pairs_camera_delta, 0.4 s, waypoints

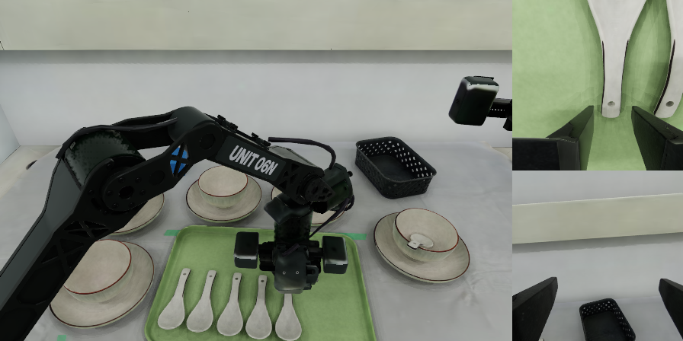R 359 -124 512, 4 -55 83, 100 8 1, 83. L 59 193 630, 1 76 65, -100 -4 7, 30. Camera 552, 0 -81 -59

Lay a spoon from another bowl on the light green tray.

R: position x=-37 y=-18 z=+76 rotation rx=-16.8 ry=-10.1 rz=+13.1 grip=-48 | L: position x=-34 y=-52 z=-4 rotation rx=+0.7 ry=-3.5 rz=-4.2 grip=+1
